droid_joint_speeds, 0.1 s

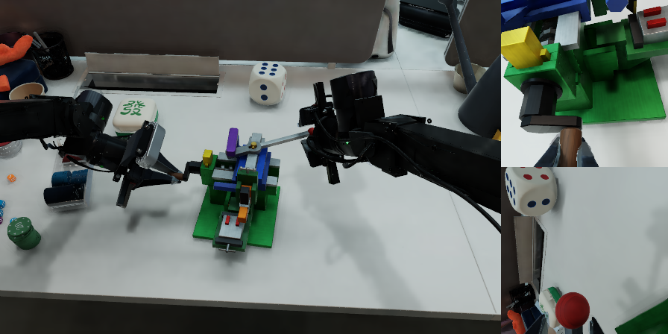R joints 21 107 77 -6 -5 88, 498 -97 141, 70 37 -61, -56 -24 -79, 30. L joints -3 122 89 -43 59 95, 429 137 80, 6 -86 -50, -96 8 -26, 14. Camera -32 -36 616, 68 5 -73, 7 -100 0

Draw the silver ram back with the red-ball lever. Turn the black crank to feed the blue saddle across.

[0.00, -0.01, -0.02, 0.03, -0.04, 0.03, 0.66, 0.00, 0.10, 0.04, 0.05, -0.01, -0.01, 1.00]
